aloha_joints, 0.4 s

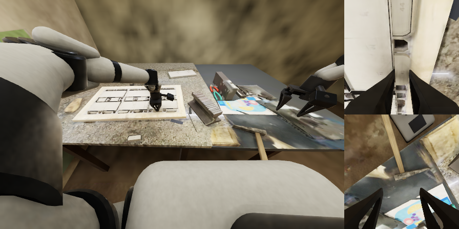R joints -98 71 -97 -62 8 -77 -76, 346 -420 195, -13 9 -99, 58 82 0, 64. L joints -84 31 -90 -77 24 34 -57, 536 155 39, 0 0 -100, -100 -4 0, 25. Torso joints 694. Base. Camera 63 59 468, 70 0 -72, -1 -100 0
[-1.458, 0.533, -1.570, -1.339, 0.410, 0.590, -0.999, 0.28, -1.712, 1.242, -1.692, -1.076, 0.137, -1.341, -1.325, 0.71, 0.694, 0.000, 0.000, 0.000]

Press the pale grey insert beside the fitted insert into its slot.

[-1.460, 0.533, -1.570, -1.336, 0.408, 0.590, -0.998, 0.40, -1.712, 1.242, -1.692, -1.076, 0.137, -1.341, -1.325, 0.72, 0.694, 0.000, 0.000, 0.000]
